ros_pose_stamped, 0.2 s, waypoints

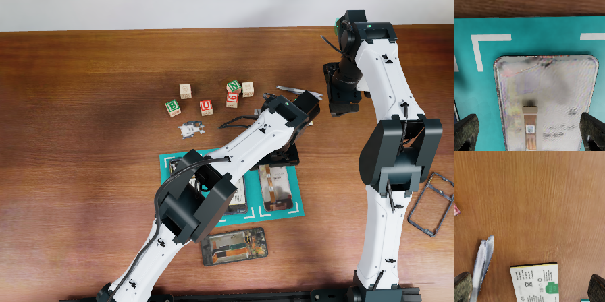R 477 -248 80, 0 0 -100, -100 -1 0, 82. L 330 -79 34, -3 2 -100, 10 -99 -2, 71. Camera 37 46 907, 35 -3 -94, -3 -100 1
right_pose: {position: {x: 0.4774, y: -0.2483, z: 0.0803}, orientation: {x: 0.710, y: -0.704, z: 0.000, w: 0.001}}
right_gripper: {position: 0.0819}
left_pose: {position: {x: 0.3298, y: -0.0794, z: 0.0339}, orientation: {x: -0.999, y: -0.049, z: 0.012, w: 0.011}}
left_gripper: {position: 0.0705}

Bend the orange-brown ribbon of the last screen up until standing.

right_pose: {position: {x: 0.4775, y: -0.2481, z: 0.0800}, orientation: {x: 0.710, y: -0.704, z: 0.000, w: 0.001}}
right_gripper: {position: 0.0814}
left_pose: {position: {x: 0.3269, y: -0.0763, z: 0.0289}, orientation: {x: -0.998, y: -0.053, z: 0.013, w: 0.012}}
left_gripper: {position: 0.0482}
